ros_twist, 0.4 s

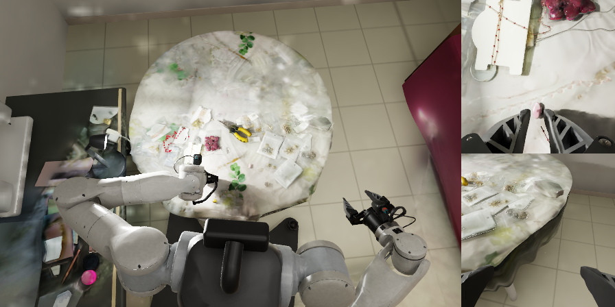R 249 -407 117, 75 30 -59, 38 -93 1, 82. L 311 144 26, 34 0 -94, 0 -100 0, 14. Camera 13 10 1140, 34 2 -94, 7 -100 1

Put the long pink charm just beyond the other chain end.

right_twist: {linear: {x: 0.000, y: 0.000, z: 0.000}, angular: {x: 0.00, y: 0.00, z: 0.00}}
right_gripper: {position: 0.082}
left_twist: {linear: {x: -0.015, y: 0.002, z: 0.001}, angular: {x: 0.00, y: 0.00, z: 0.00}}
left_gripper: {position: 0.015}
